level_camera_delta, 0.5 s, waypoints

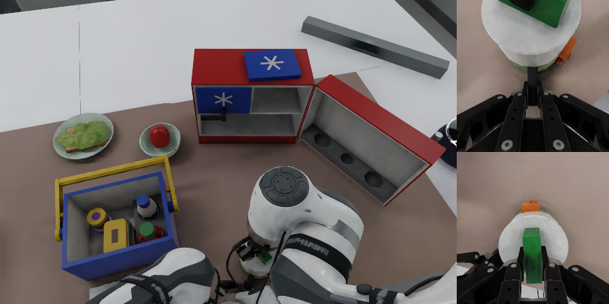R 80 722 196, -1 100 0, 83 1 56, 21. L 51 802 122, 19 88 44, 91 0 -41, 15. Camera 834, 0 83 55, 100 0 0

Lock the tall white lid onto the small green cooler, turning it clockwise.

R502507499499511500479 L500500500500500500490
